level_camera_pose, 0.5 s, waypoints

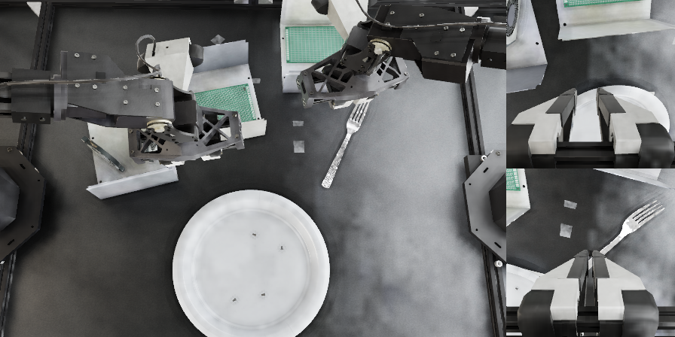R 139 668 312, -9 100 4, 96 8 25, 3. L -74 665 225, 11 99 7, 99 -12 12, 19. Camera 788, 1 96 29, 100 -1 0
R535667328491600504596508525003 L481666306511599507599488512019

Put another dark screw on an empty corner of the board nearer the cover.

R525668358485598509599515505000 L498676281502600502600498505020
